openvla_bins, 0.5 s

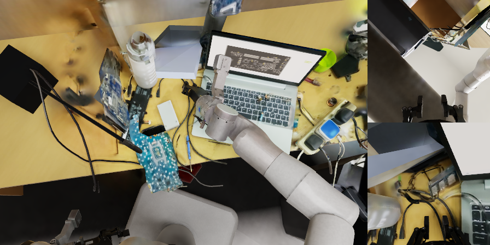R 23 -118 1006, -29 -47 83, 89 19 41, 23. L -170 335 894, 95 -18 24, -4 -88 -48, 33. Camera 1000, 0 -24 -97

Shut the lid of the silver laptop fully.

196 128 69 118 167 119 0 128 128 128 128 128 128 124
